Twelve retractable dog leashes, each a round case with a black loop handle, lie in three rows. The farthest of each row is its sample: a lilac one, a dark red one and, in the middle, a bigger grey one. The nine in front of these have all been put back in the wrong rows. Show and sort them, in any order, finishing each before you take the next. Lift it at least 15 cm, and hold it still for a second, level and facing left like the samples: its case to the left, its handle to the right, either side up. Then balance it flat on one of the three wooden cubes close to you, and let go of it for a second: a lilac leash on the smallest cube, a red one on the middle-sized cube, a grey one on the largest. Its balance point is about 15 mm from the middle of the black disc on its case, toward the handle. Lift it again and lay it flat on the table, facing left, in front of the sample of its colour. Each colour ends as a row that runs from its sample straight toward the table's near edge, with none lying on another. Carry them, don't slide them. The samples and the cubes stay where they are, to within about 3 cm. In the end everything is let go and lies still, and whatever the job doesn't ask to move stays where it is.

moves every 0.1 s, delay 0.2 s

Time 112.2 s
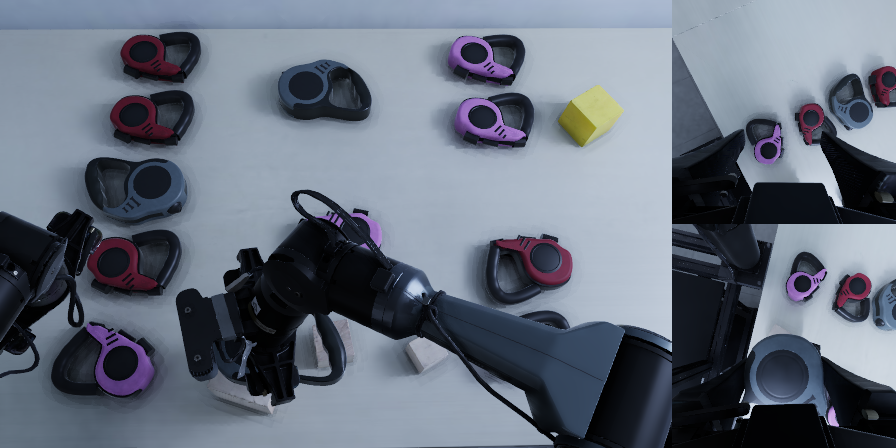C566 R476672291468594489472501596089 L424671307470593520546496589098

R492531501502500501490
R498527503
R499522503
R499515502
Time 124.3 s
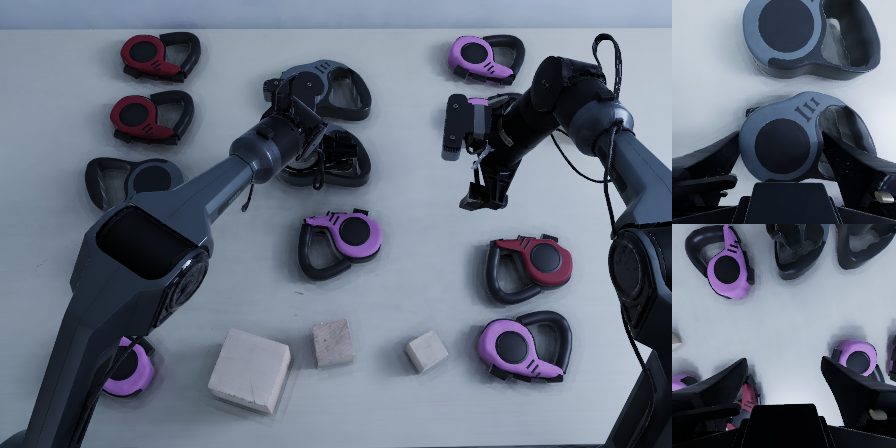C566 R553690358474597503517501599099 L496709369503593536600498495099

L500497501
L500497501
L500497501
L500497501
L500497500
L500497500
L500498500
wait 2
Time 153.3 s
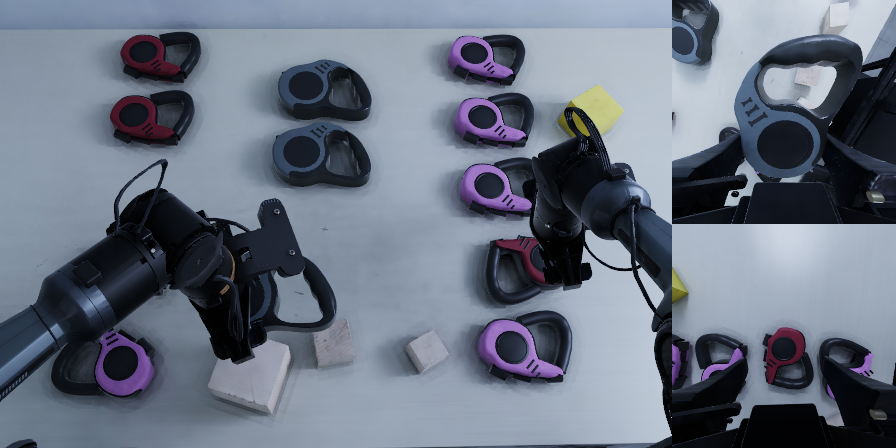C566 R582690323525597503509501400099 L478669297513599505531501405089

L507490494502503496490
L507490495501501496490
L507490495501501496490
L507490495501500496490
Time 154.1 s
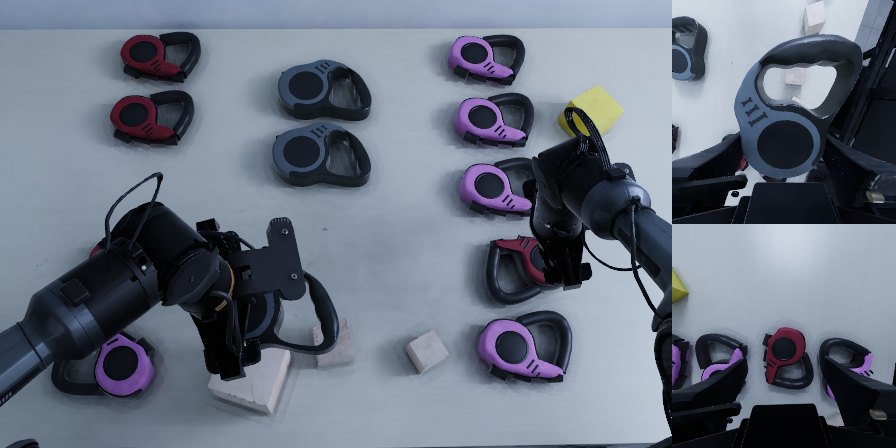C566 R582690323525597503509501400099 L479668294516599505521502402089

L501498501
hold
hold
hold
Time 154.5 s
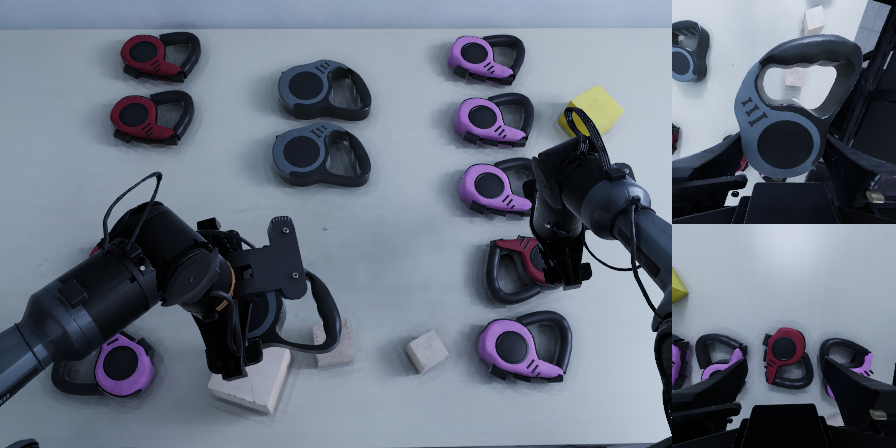C566 R582690323525597503509501400099 L479667294516598506521502402089

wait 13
L500501499
L499503498500501500490
L496509492499504501490
L492516485498507503490
L489523479497510504490
L487527476496511504490
L489532480497509503490
L491536485497508503490
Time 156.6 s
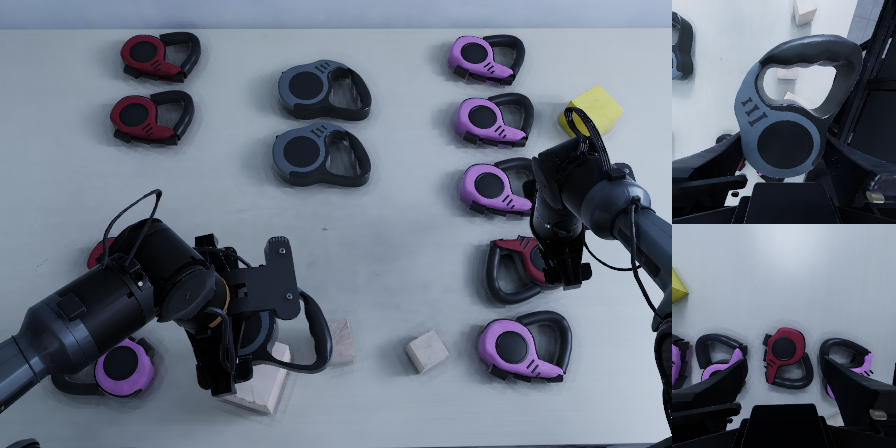C566 R582690323525597503509501400099 L476671289514599502515500401089

L495536492499505501490
L498534496499503501490
L500530498
L500526499
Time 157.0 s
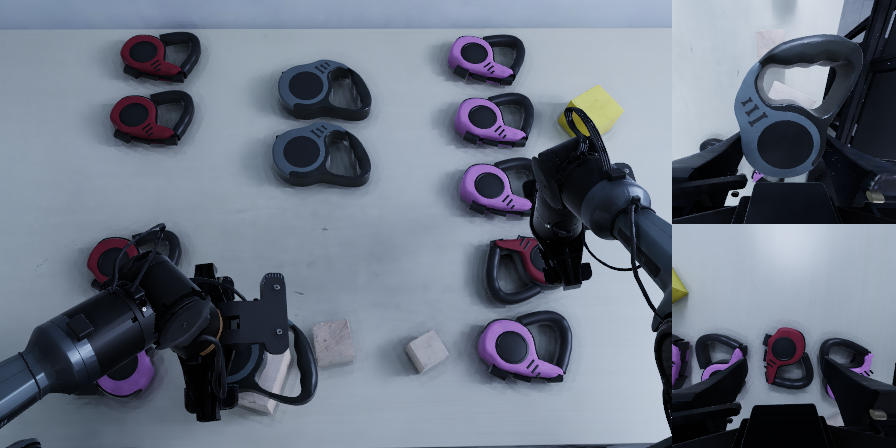C566 R582690323525597503509501400099 L473682285512599499508498400089

L500519499
L499514498
L498510498
L498508497
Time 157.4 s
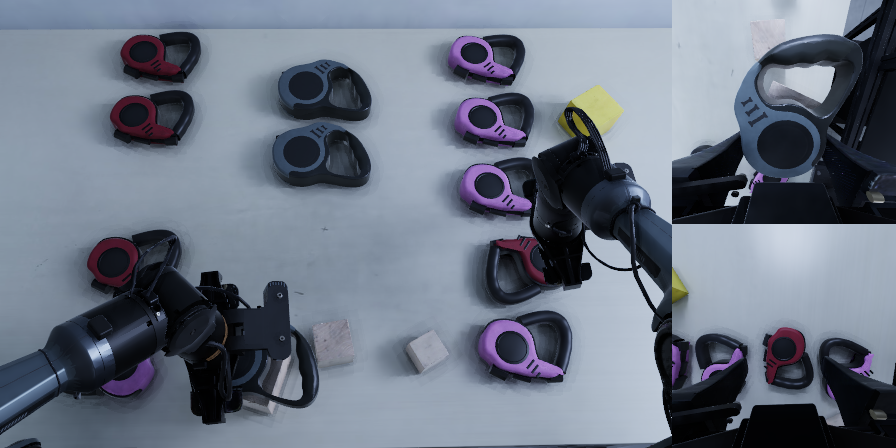C566 R582690323525597503509501400099 L473686285512599499508498400089

L498508497
L498508497
L498508497
L498506498
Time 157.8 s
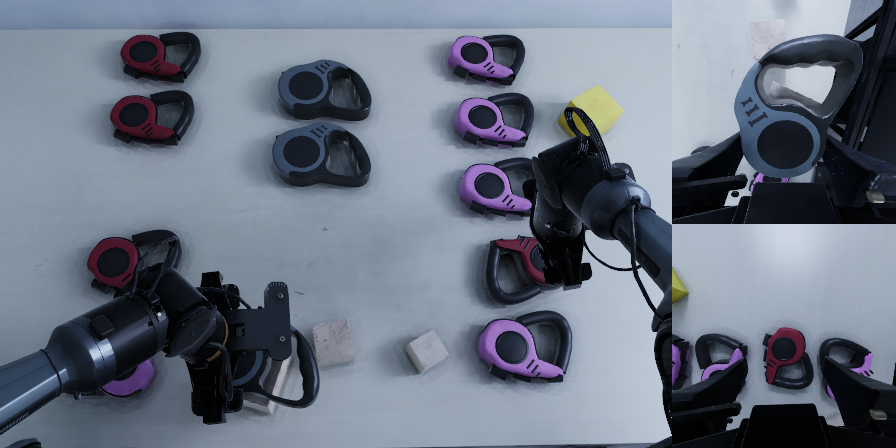C566 R582690323525597503509501400099 L473687285512599499508499400089

L499503499500501500514
L500501499500500500511
L500500500500500500510
hold
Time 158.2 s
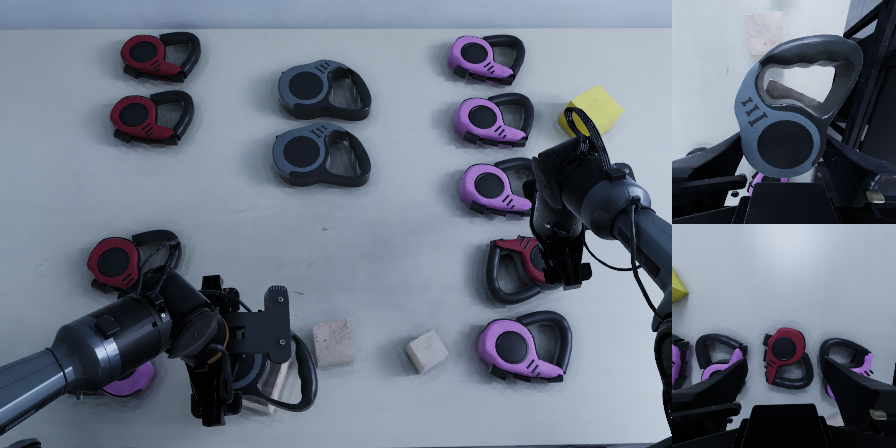C566 R582690323525597503509501400099 L473688285511599498507498400093

hold
hold
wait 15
L500500500500500500460
L500500500500500500460
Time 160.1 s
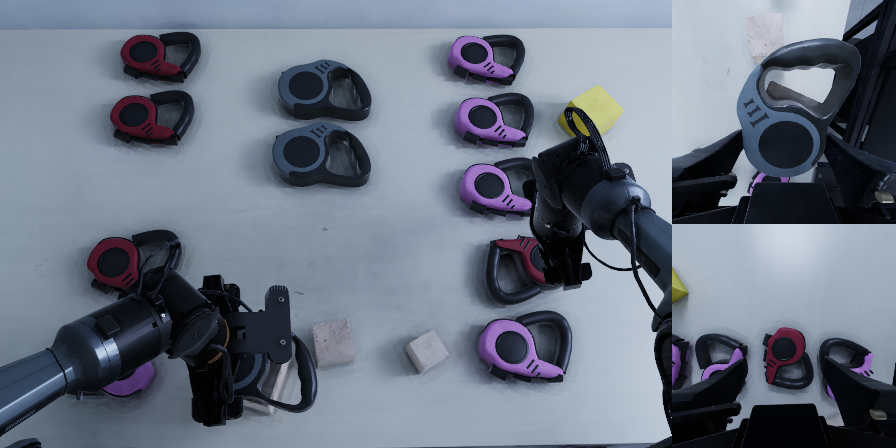C566 R582690323525597503509501400099 L473688285511599499507498400099

L500500500500500500460
L500500500500500500460
L500500500500500500460
hold
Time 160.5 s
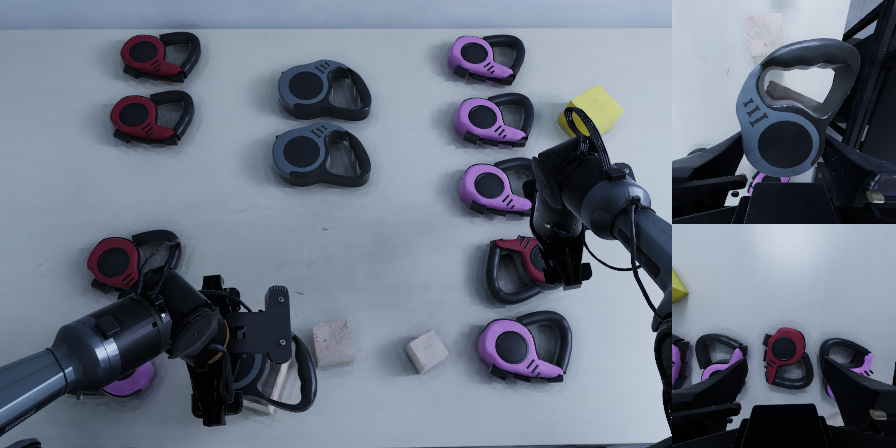C566 R582690323525597503509501400099 L473688285511599498507498400089

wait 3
L499497500
L498493501
L498479501502499499490
L499465502503499498490
L504457509504499498490
L508456516504499498490
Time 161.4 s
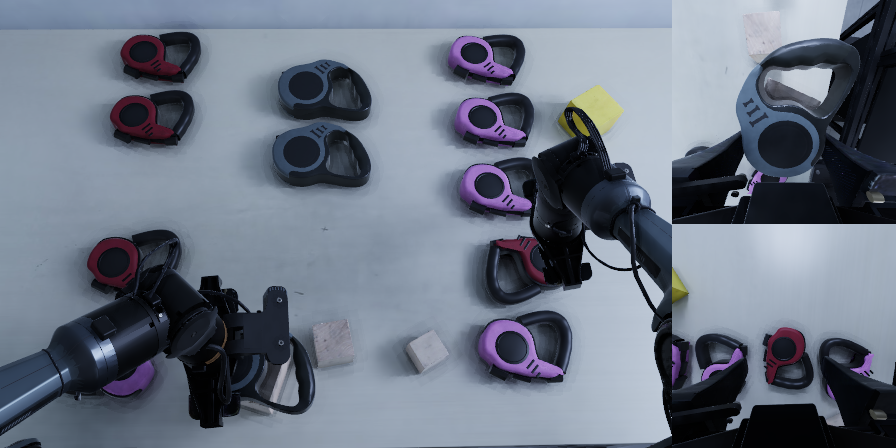C566 R582690323525597503509501400099 L472686284511599498507497400089

L517469532503498498490
L525481546502496499490
L532499562501495499490
L535510571501495499490
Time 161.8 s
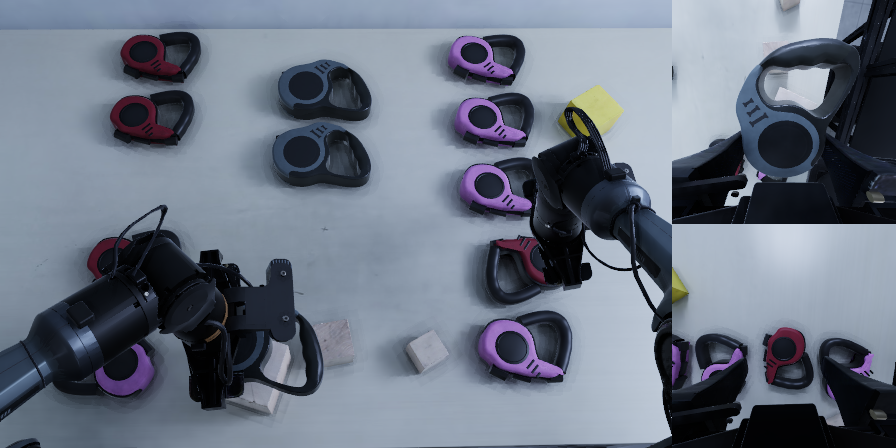C566 R582690323525597503509501400099 L476675289512599499509498400089

L532521576501495500490
L530526578501495499490
L525532574502495498490
L519536569502495498490
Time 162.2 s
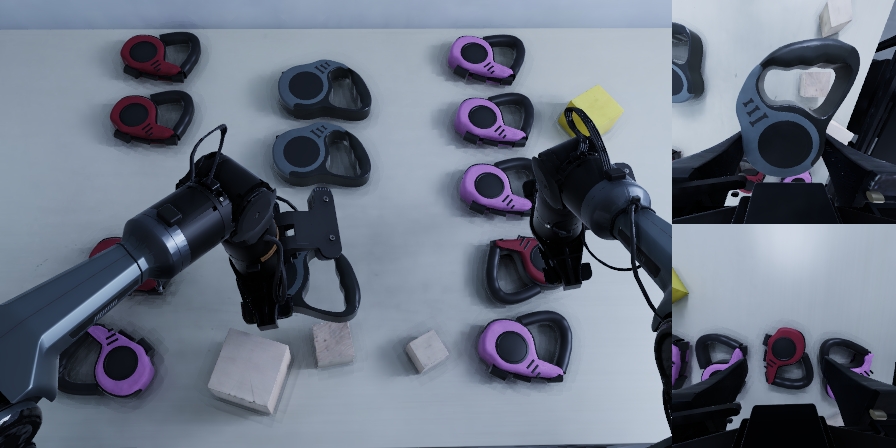C566 R582690323525597503509501400099 L487680311510599499515497401089

L514540553502496498490
L510542540502497498490
L507537523502499498490
L507531514502500497490
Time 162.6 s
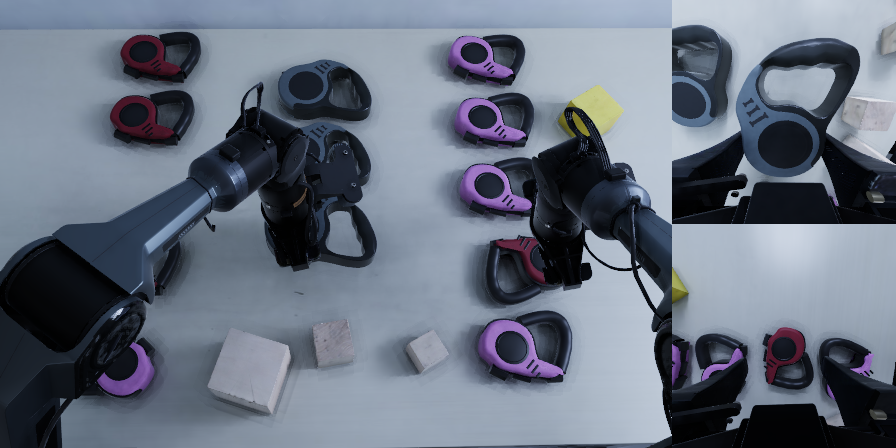C566 R582690323525597503509501400099 L492695330509600498520496402089

L507521509503500497490
L506516506503500498490
L504509504
L504504503
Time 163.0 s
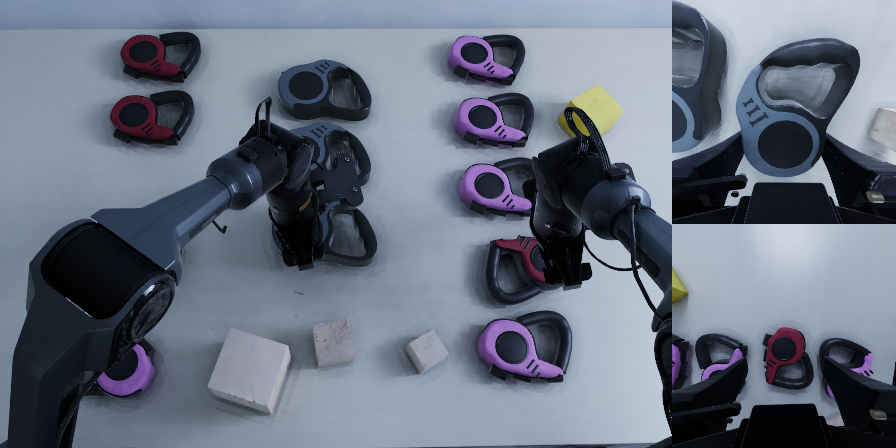C566 R582690323525597503509501400099 L493706334510599498521496402089

L503500503
L503499503
L503499503
L503499503
L502499503502500498514
L502499502501500499511
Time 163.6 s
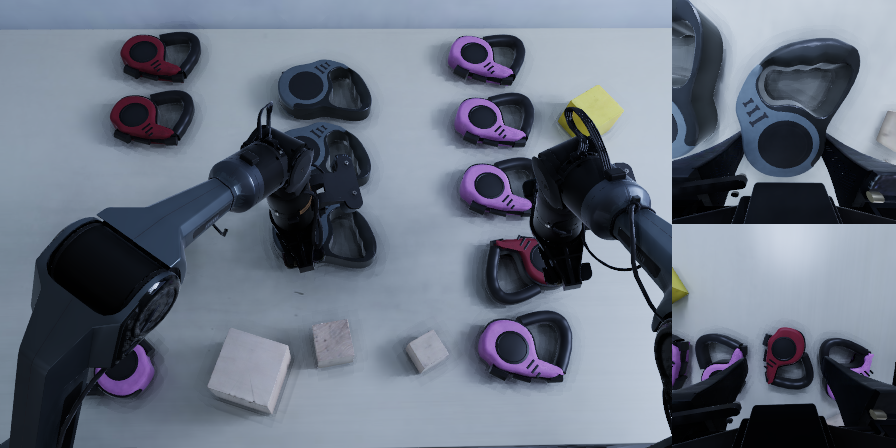C566 R582690323525597503509501400099 L493708334510599499521497402089

L501499501501500499509
hold
hold
hold
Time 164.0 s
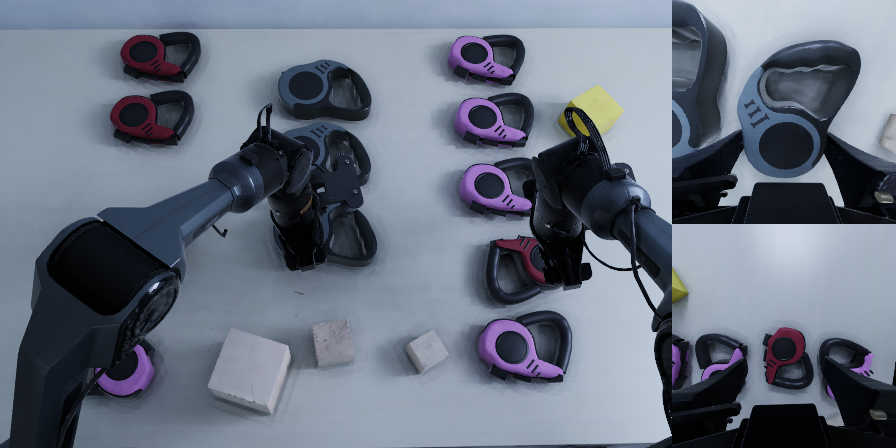C566 R582690323525597503509501400099 L494708335511599500521498402098

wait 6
R501504500 L499496500
R502508500 L497492501
R506521501501501499500 L495478500
R509533501 L494465500
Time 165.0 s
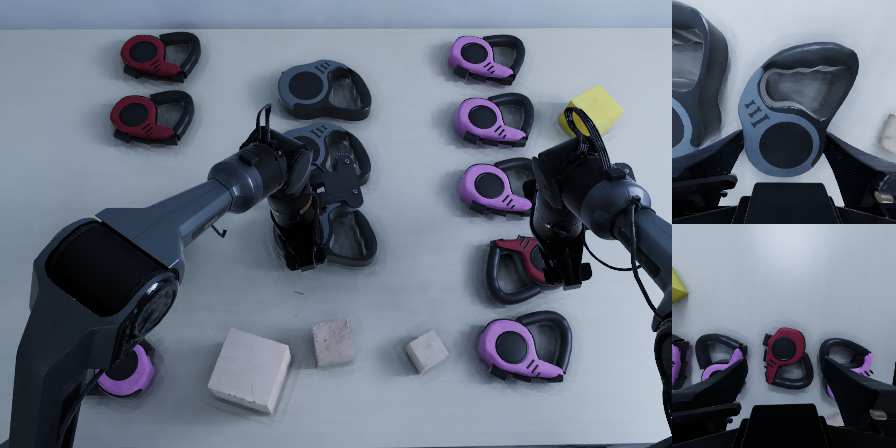C566 R582690323525597503509501400099 L494707335512599501521498402098

R510539501 L488456502500497500500
R509539502 L484452504501495500500
R507531502 L468457506501488498500
R505525501500499501500 L454463508502481496500
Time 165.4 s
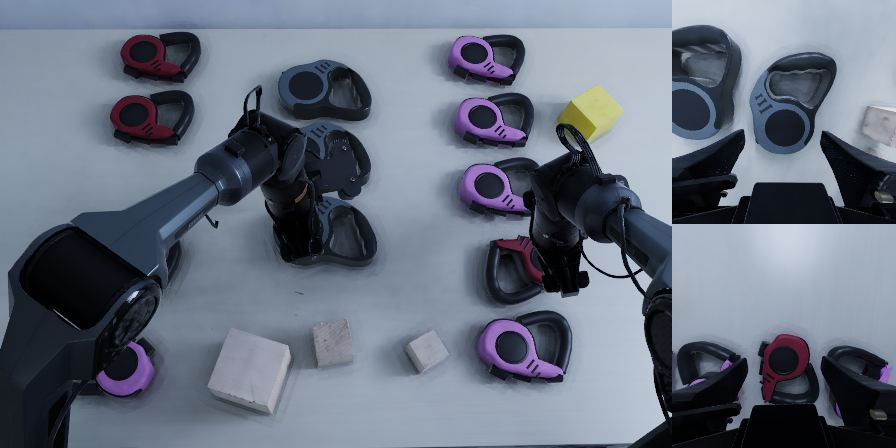C566 R585699323526596503509500400099 L493697335513599501521498402098

R503516500 L436471506503473495500
R501510500 L426478502502468493500
R501506499 L426483497504466493500
R500505498 L429484494505466492500
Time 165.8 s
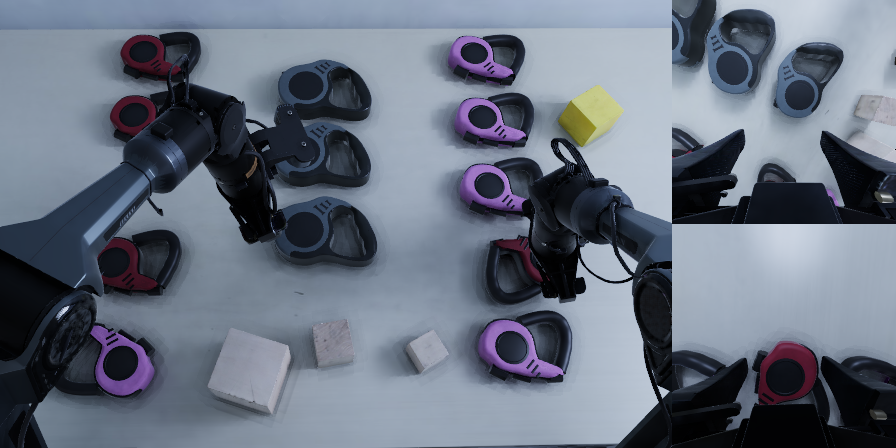C566 R587706324526597503509501400099 L478684337516598506541499409098

R500504498 L442488492505470494500
R500504498 L454491491504475495500
R500503498500500500460 L471495495503484496500
R500503498500500500460 L484498497502490498500
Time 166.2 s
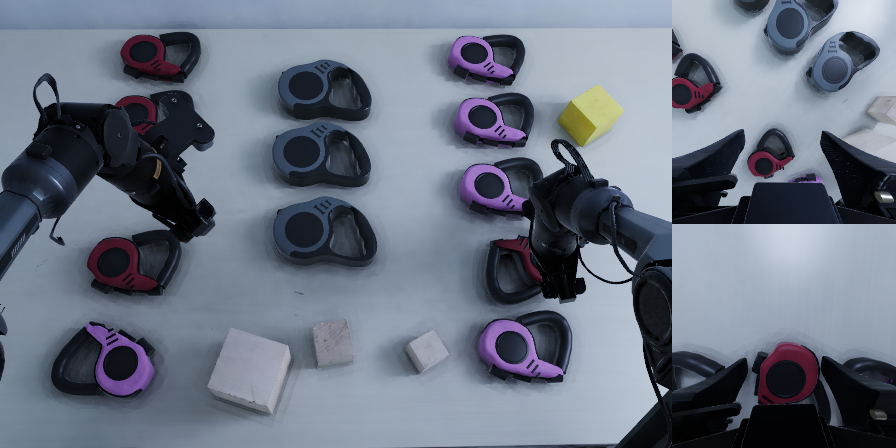C566 R587706324526597503509501400099 L456679334519597517570499429098

R500502499500500500460 L493500500501495499500
R499501499500500500460 L497500502501497499500
R500501499500500500460 L498500502
R500501498500501500460 L499500502
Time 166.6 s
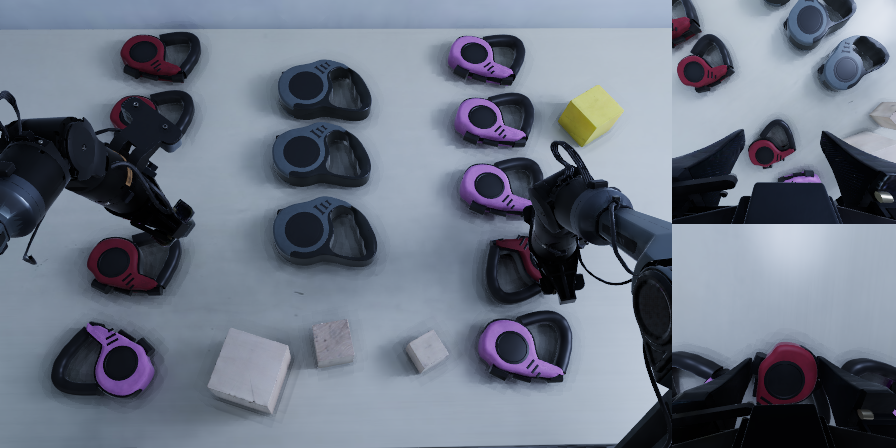C566 R587707324526597503509501400084 L451678333520596521577498436098

L499500502
R500501498 L499500502
R500501498 L499500502
R500501498
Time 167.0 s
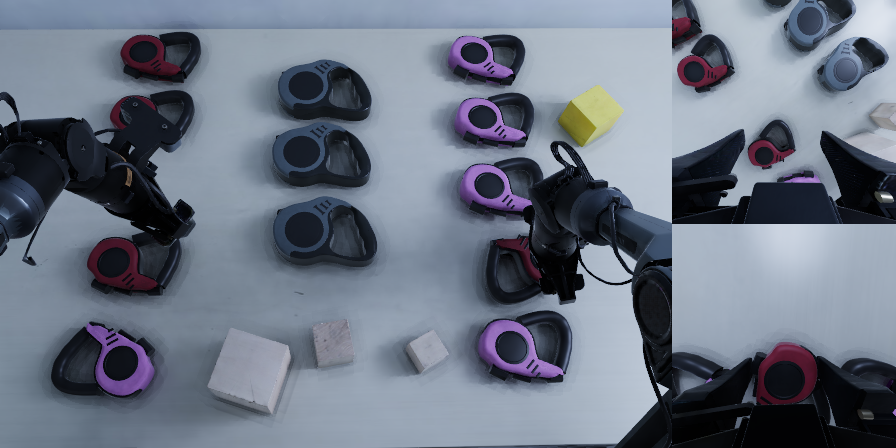C566 R587707324526597503509501400084 L451678333520596521578498437098

R500501498
R498498498
R497495498499499501490
R497481498
R497468498
R494458499500496500490
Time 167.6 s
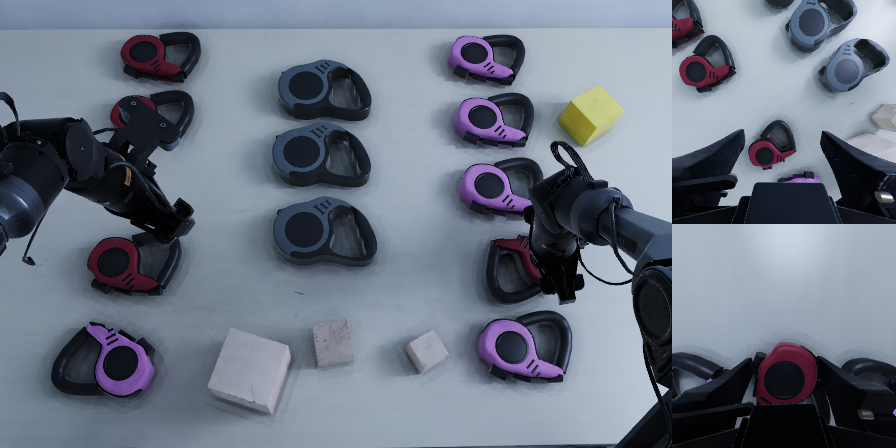C566 R587707324526597503509501400084 L451678333520596522578498437098

R490453503500493501490
R477459507499481502490
R464466508497470504490
R451472507496457504490
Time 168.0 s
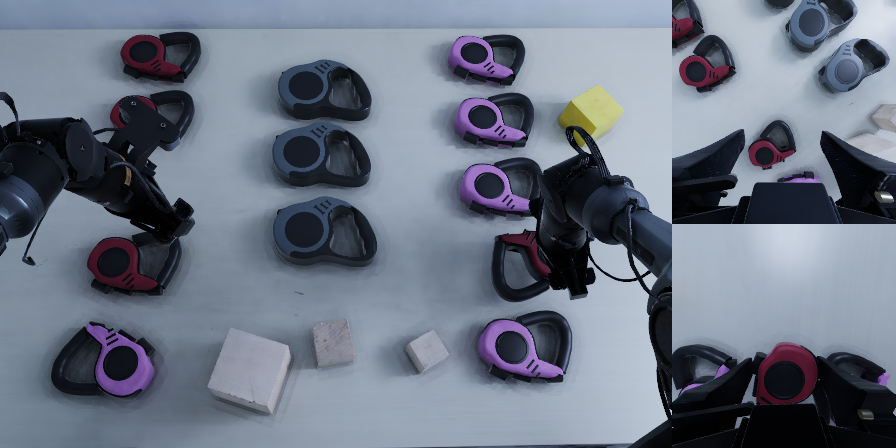C566 R586697323525597502514499401084 L451678333520596522578498438098

R443475506496451505490
R439475503497447505490
R438475501497445505490
R437474496498444504490
